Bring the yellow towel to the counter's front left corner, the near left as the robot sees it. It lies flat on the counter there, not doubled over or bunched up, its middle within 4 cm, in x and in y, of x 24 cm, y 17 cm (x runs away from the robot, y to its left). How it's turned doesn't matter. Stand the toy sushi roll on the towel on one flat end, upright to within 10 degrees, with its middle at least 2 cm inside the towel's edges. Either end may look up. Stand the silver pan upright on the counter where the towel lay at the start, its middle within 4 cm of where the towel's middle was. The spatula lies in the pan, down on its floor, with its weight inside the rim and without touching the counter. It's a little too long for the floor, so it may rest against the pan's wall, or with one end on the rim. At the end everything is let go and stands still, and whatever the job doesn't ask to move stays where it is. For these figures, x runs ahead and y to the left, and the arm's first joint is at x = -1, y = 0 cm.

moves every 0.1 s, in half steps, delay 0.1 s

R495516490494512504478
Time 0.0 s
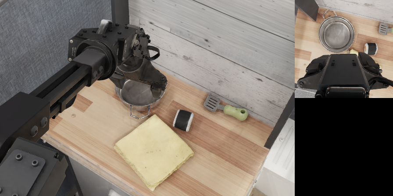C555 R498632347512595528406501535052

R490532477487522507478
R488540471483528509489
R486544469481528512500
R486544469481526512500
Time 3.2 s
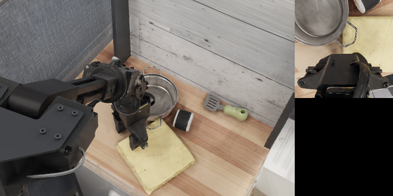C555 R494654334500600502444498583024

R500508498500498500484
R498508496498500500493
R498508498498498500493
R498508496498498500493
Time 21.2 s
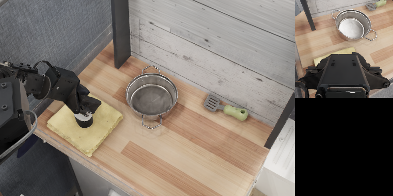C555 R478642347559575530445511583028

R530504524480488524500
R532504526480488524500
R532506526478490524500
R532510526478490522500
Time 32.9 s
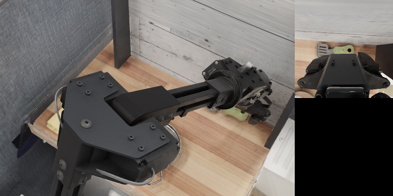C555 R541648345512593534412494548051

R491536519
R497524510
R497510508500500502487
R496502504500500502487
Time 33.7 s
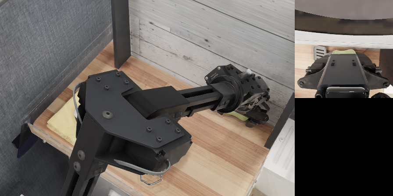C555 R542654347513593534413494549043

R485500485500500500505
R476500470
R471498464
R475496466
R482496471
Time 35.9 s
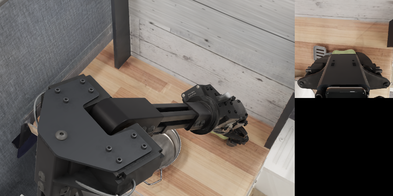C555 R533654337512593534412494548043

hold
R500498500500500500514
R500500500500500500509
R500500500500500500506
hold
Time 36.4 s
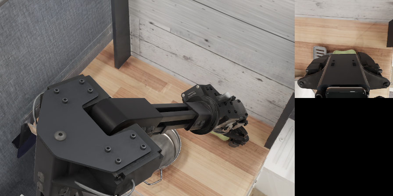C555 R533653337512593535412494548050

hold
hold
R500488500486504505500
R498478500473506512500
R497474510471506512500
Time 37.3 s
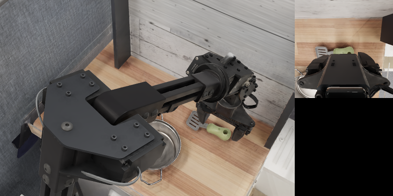C555 R533647337504599510417497556051

R493502513485502507500
R497504508494540502487
R498506504498582502487
R500504502498590502493
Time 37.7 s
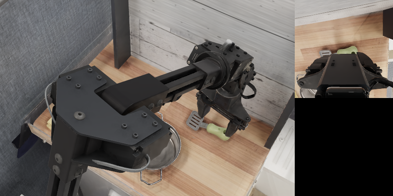C555 R532647338500600504433497574042

R500504502498590500500
R498504502498590500500
R498504502498590502500
R498504504498590502500
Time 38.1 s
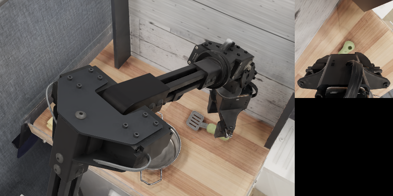C555 R531647338501600503497497600039

R500504502498590500500
R498506500496550500500
R498504502496510502500
R498504502
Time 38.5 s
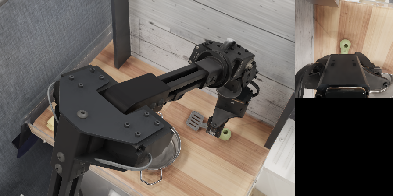C555 R531647339501600503544497590039

R498506502
R498504502
R498504502
R496504502
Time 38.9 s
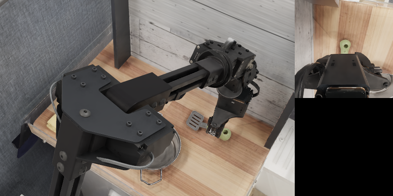C555 R531647339500600502544498590039

hold
hold
hold
hold
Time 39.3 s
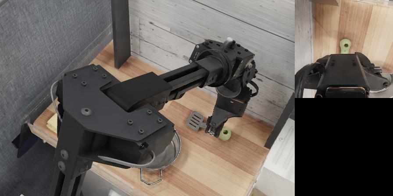C555 R531648339500600502544498590039

R500526496500504500500
R497552492500506500500
R498538494
R498526494
R502522498
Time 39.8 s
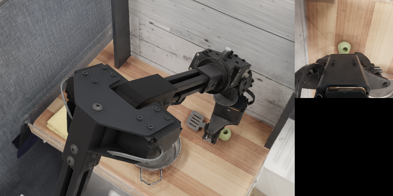C555 R531653339500600501546499589039

R500516496500502500470
R498510496500502500470
R502504498500500498484
R502502496500500500491
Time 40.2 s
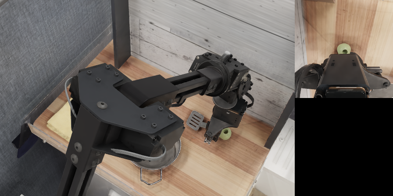C555 R531655339500600501547499588018

R500502498502500500491
R498502498502500500492
R500486500
R500468500
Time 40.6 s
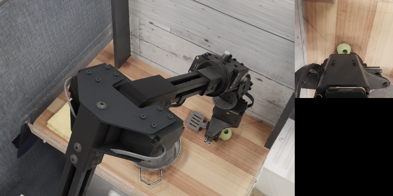C555 R531655339500600501547499588018

R500450500
R504432504
R506452504
R506476506
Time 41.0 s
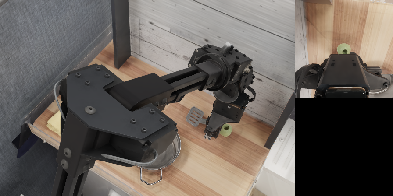C555 R530649338499600500547501588018

R502490500
R502490500
R500492502
R502494502
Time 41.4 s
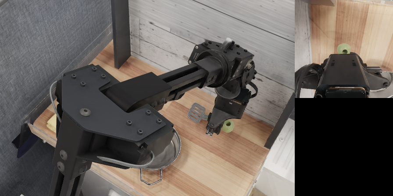C555 R531648338500600501547500588018

R500496500
hold
hold
hold
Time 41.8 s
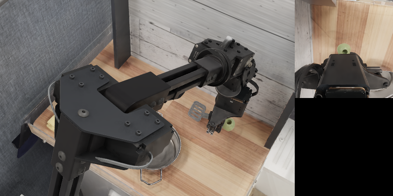C555 R531647339500600501547499588018

hold
R473492490501492508490
R446480480503482516490
R452480480505486514490
R450488478505488514490
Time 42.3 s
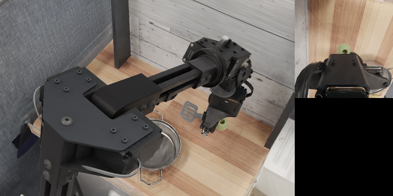C555 R526644337496600503539499592018

R436492475503482516490
R436494475503482516490
R434506477505482518490
R432518475505480518490
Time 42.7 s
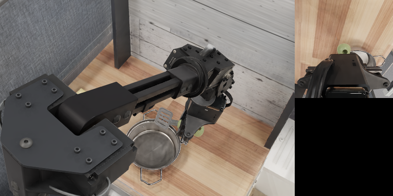C555 R515642332484599506528499596018

R446518480503484514490
R467538491500492506490
R482558499
R488544497
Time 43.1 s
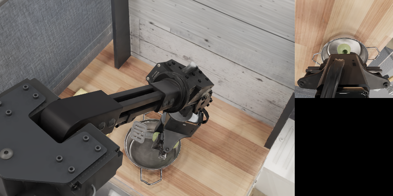C555 R506647329477597506519498598018

R492532497
R496526498
R496520498498500502514
R496512498498502502513
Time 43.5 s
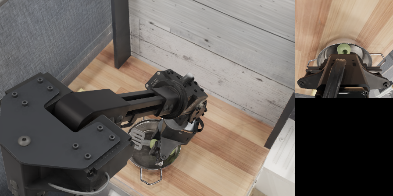C555 R505652329476597506519499598020

R496508500498502500509
R496508498
R496508498
R496508498
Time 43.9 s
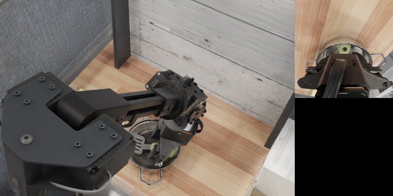C555 R505653329476597506519499598030

R500490498
R502472498
R506450502
R508436501
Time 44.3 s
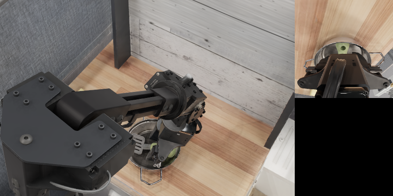C555 R504651328474597504519501598030

R508456503
R506480504
R504492502
R504494500
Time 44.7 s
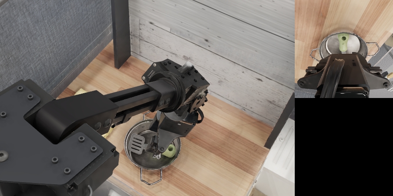C555 R504645329474596505519500598030

R504494502
R504494500
R502494502
R502496502
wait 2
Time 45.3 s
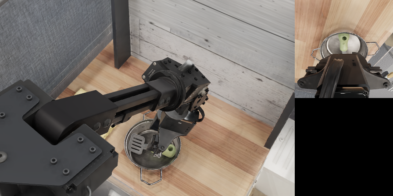C555 R504645329474597505519500598030

hold
R498482500500500500522
R498468498500500500522
R498450502502498500511
R498442502
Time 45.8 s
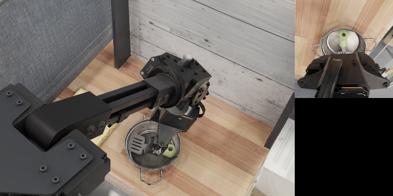C555 R503640328474596505519500598050

R500464502
R500490502
hold
hold
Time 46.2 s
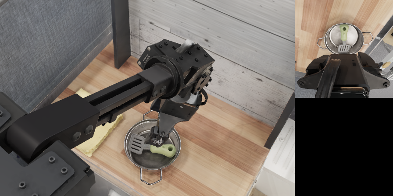C555 R504634329474596506519499598051

hold
hold
hold
hold
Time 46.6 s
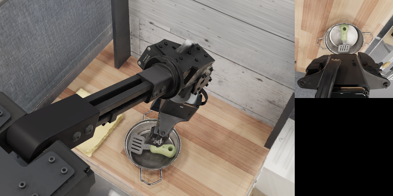C555 R504634329474596506519499598051

hold
hold
hold
hold
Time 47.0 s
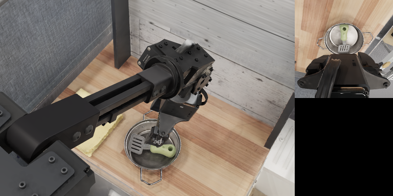C555 R504634329474596506519499598051

hold
hold
hold
hold
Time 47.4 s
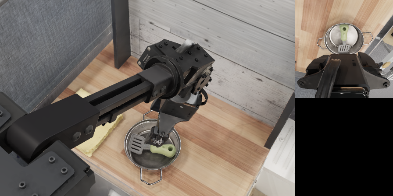C555 R504634329474596506519499598051

done
